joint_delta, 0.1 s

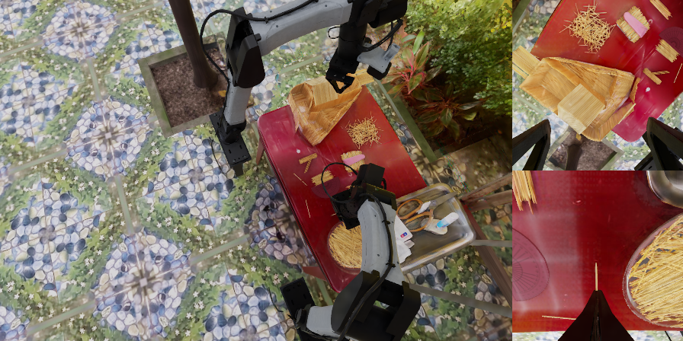R joints 47 107 72 -56 0 47, 224 -72 46, -2 -1 -100, -1 -100 1, 0. L joints -4 101 111 -90 10 45, 340 254 251, 15 -19 -97, -77 -64 1, 88. Camera -49 -45 876, 10 23 -97, 92 -39 0

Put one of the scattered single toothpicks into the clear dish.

R499493501494500500499 L500500500500500500501
